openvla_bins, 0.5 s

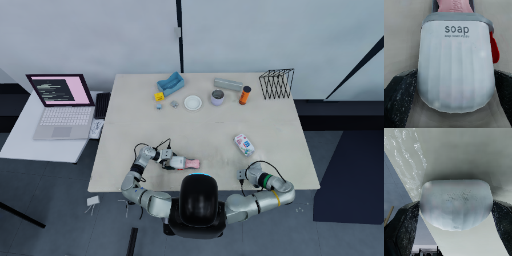R 334 267 1050, 29 48 83, 9 -88 47, 67. L -93 180 1082, 77 36 53, -7 87 -48, 67. Camera 1071, 0 -46 -89

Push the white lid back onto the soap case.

93 106 110 131 79 152 82 128 128 128 128 128 128 81
